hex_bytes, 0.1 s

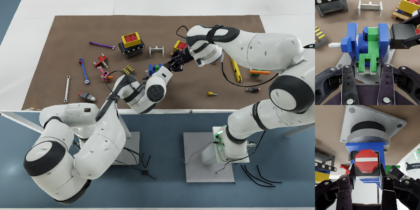R 50 843 634, -70 71 0, 0 -1 -100, 39. L -25 853 573, -1 71 70, 100 -3 4, 40. Camera 982, -2 91 42, 100 2 0

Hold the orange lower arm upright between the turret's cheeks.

8057FF7FF800800800EC7800800800800800800FF1
